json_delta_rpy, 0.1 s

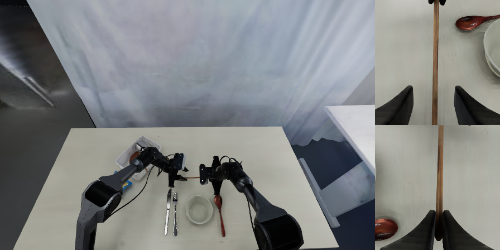R 329 -178 130, 31 21 -93, 95 -5 31, 6. L 354 -60 104, -4 -70 -71, -98 16 -10, 39. Camera -68 -34 955, 66 -4 -75, -3 -100 3

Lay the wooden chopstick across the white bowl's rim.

{"right": {"grip": 0.00}, "left": {"position": {"x": 0.1, "y": -3.1, "z": -4.3}, "grip": 0.41}}
